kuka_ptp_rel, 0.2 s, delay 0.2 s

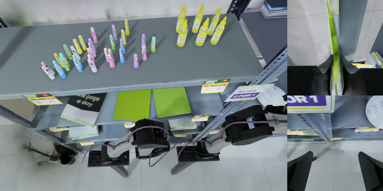R joints -92 93 88 -87 -56 -95, 109 -512 223, 83 -1 -56, 1 -100 3, 87. L joints -85 130 22 69 -79 52, 191 29 7, 99 -6 -13, -13 2 -99, 12. Camera -171 49 931, 50 -1 -87, -5 -100 -1

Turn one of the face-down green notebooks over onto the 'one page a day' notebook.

L: PTP_REL {A1 -0.03, A2 -1.39, A3 -0.47, A4 0.58, A5 -0.26, A6 1.12}
L: GRIP(0.0)
